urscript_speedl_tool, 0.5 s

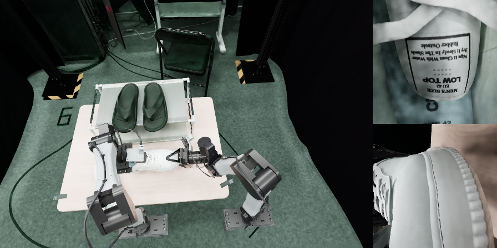R -76 882 339, -97 23 1, 23 97 10, 64. L -257 865 323, 17 98 10, 9 9 -99, 80. Camera 995, -1 86 51, 100 1 0

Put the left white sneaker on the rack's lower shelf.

speedl(in_tool([-0.001, 0.003, 0.002, -0.01, 0.00, 0.01]), a=5) # right
rq_move(169) # right
speedl(in_tool([-0.001, 0.000, 0.000, 0.00, 0.00, 0.00]), a=5) # left
rq_move(0) # left
